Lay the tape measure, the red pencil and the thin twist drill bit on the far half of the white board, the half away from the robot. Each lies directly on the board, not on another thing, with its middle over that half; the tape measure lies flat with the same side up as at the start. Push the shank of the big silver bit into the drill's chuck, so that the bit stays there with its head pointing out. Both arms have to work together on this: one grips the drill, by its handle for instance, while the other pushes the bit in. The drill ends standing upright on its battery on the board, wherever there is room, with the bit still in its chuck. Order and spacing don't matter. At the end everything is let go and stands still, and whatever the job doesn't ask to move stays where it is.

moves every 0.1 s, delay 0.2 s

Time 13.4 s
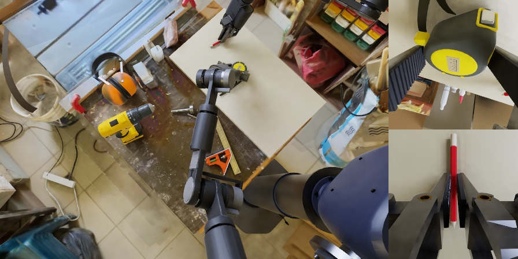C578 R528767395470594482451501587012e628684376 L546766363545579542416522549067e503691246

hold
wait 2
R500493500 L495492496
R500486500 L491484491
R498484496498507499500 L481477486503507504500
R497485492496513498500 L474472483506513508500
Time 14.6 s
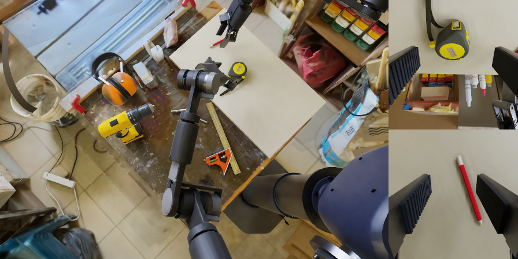C578 R526759389468593481488515598054e628686376 L531748352544581539436498577073e488690239

R491498475488531495500 L461473482512527515500
R492498474488531495500 L461474481512528515500
R492498474487531494500 L462474482512529514500e479484492
R491498475487531495500e491516479 L462477482511529514500e483486493
R491498475487531495500e491517477 L463477483511529513500
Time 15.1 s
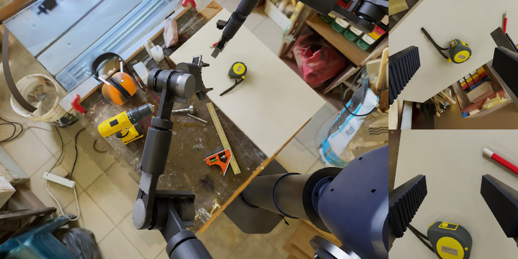C578 R522757376467592480550535580058e627692370 L513734342542584534491466594073e472680233

R491499472486531494500 L463479482511529513500
R491498473487531494500 L461480481511530513500
R491498473487531494500 L461482481511531513500
R492499473486531494500 L461483481511530512500e487488491
R491498474486531494500 L462485481511531512500e490491492
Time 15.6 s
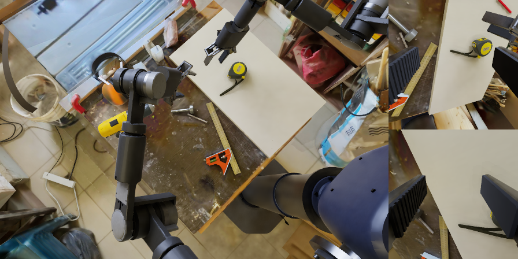C578 R518756364465591479588539526058e622699359 L495724332539587529553453570073e463671229

R491498474486530494500 L464486481511531511500
R491497473486531494500 L462486481510531511500
R492498474486531494500 L462487481510531511500
R491498473486530494500 L462487480510532510500e493489494
R491498473486530494500 L461488479510532510500e495491496
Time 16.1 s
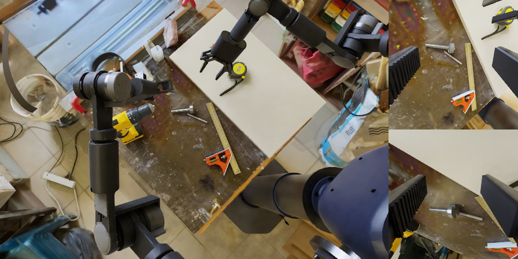C578 R514755352463590478588526460058e618704347 L476716321537590524591460512073e456664224

R491497473485531494500 L464488482510532509500
R491497472485530493500 L464489481509532509500
R491497473485530493500 L463490480509532509500
R490496473485530494500e495502478 L463491481509533509500e497489499
R492498475486527494500e498502486 L465492481508531508500e500490502
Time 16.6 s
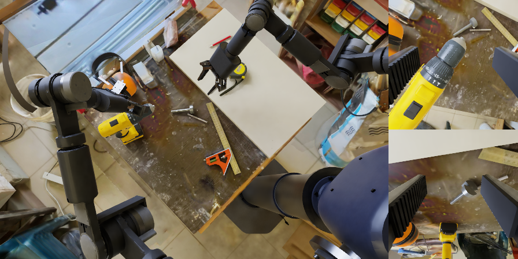C578 R510754339462589477550499413058e613707332 L456711310534592519583480447073e452657221

R495499480488523494500 L470492484508528506500
R496498485492516496500 L478494489505521504500
R496498488494511498500 L483495491503513503500
R498499493497506499500 L492497496502506502500e502499502
R499500497 L498499499e503503503
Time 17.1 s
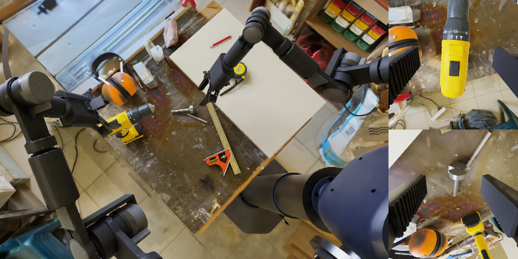C578 R506753329460588475507476403058e610708322 L441708302532594515546499411073e450650221

hold
hold
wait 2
R497506498500500500493 L500510500
R495512496500500500493 L500518500
R490522493500500500495 L502536499499501499500
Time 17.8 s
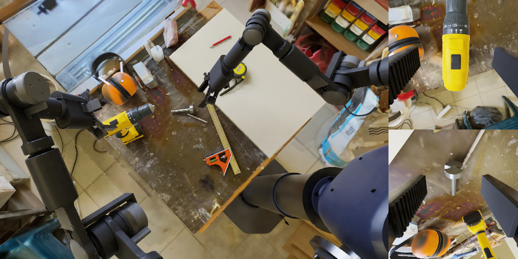C578 R506753328460588475504474403058e610708320 L439708301531594515543500410073e451651221

R486531490 L502549499
R488530489 L502550498e510531502
R490526490 L502545498e511529502
R492518493e500499505 L504530500
R495512495e501499508 L502520499
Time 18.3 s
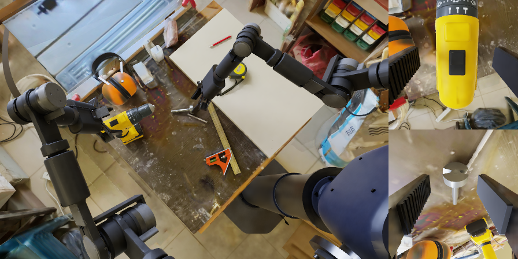C578 R500766325459588476503475403051e609707318 L439727301531594514542500409073e453661220

R498506500 L501510500
R500504501 L501504500
R500502500500500500460 L500502500500500500460
R500501500500500500460 L500501500500500500460
R500500500500500500460 L500500500500500500460
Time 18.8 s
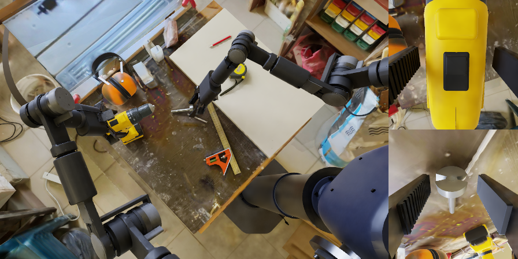C578 R497770322459588475504474403046e609707319 L440734301532594514543499410069e455665221

R500500500500500500469 L500500500500500500460
R500500500500500500469 L500500500500500500460
R500500500500500500469 L500500500500500500460
L500500500
hold
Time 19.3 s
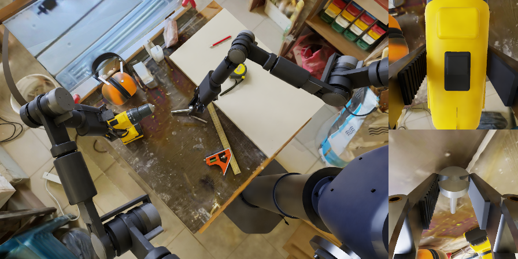C578 R497770322459588475503474403032e609707319 L440734301532594514543499410052e455665221

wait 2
R500491500 L500492500
R500483500 L500483500
R505471506501498501490 L508475501500499500490
R511464510501496501490 L516469505500497500490
R524465521503492501490 L536475511501495501490
R535468530504488502490 L552482515501492501490
R541475536504487503490 L562491515501492501490e523536509
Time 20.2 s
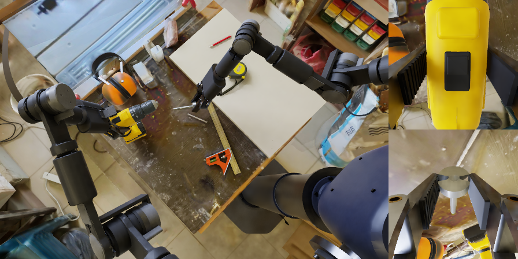C578 R502758324461588473509475404032e609707323 L446725302531594514546498411052e455666221

R543481537504487502490 L564497515500492501490e529536515
R545484538504487502490e526504541 L569499518501492500490
R545484539504487503490e526502540 L569500518501493500490
R547485540504486502490 L568500516501493499490
R546484539503486502490 L569499516501492499490
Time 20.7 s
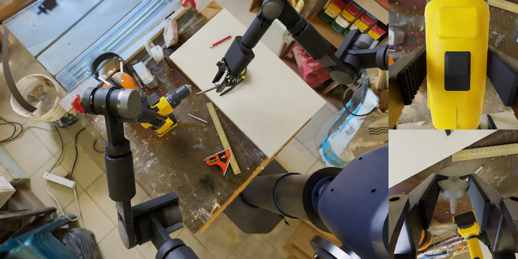C578 R524746340464588468535481408032e619709339 L477721309526595518562498422052e466681225

R545484539503487503490 L569499517501492500490
R544485538503488503490 L567499516501493500490
R546485538503487503490 L569499516501492499490
R545485538503487503490 L568499516501492499490
R545484537503487503490 L568500516501493500490e525498519
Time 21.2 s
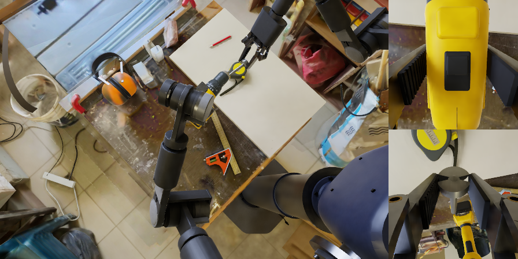C578 R548737358469587463560488421032e633707357 L510722317522595523575499434052e483690235

R546484537503487503490 L568501515501492500490e523494519
R545484536502487504490 L556504513501493500490
R544483535502487504490 L551507512501495499490
R536485527502490503490e517488518 L532512506500497500490
R528487520501492502490e511490513 L516516501e502503499
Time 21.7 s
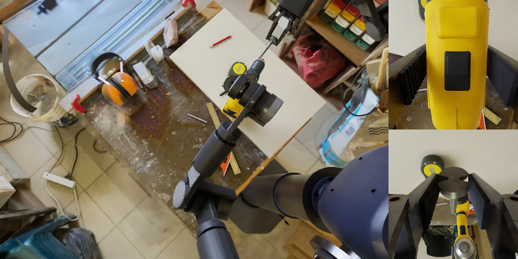C578 R571728375473587458580496441032e646702372 L542723325518594528585499447052e497691243

R512489506500495501490 L505515499e493503495
R501491497 L499513497
R497495496 L498507498
R499499498
hold
